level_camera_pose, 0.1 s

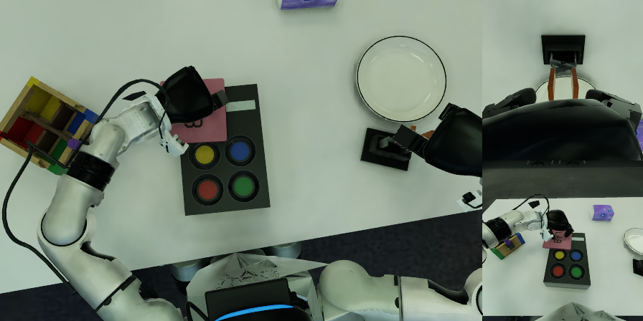R 300 604 110, 5 98 20, -97 0 23, 59, tips -32 51 130, -33 118 124, -56 44 53. L -82 698 180, 3 100 1, 96 -3 29, 44, tips 26 57 123, 31 112 125, 53 41 49. Camera 780, 0 99 12, 100 0 0
R575651277505598520403500523059t500500500i500500500m500500500 L480675295503600501596497529044t500500500i500500500m500500500

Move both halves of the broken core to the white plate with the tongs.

R575651277505598520403501523064i500499500 L477676297501600499595499531050
